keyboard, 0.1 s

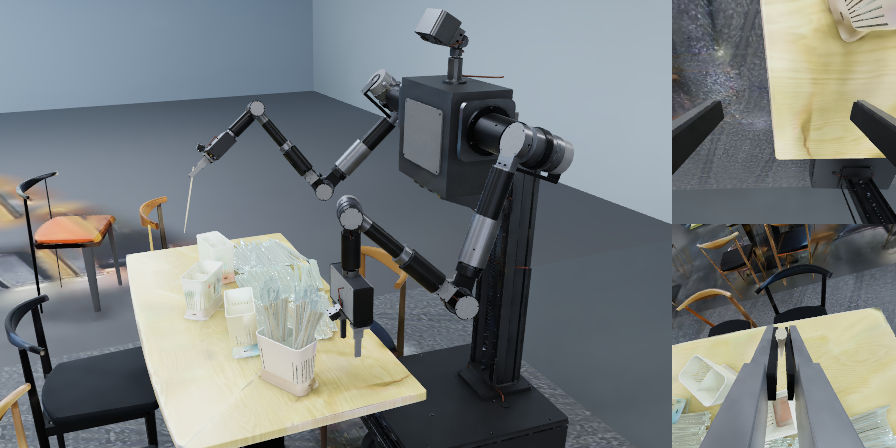R -450 589 2076, -67 63 -40, -29 27 92, 4. L 32 769 1344, 0 100 -1, -34 1 94, 82. Camera 927, 0 34 94, 100 0 0

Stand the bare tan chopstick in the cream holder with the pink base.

R> a1 f3 w15 i1 q1 l3 x4
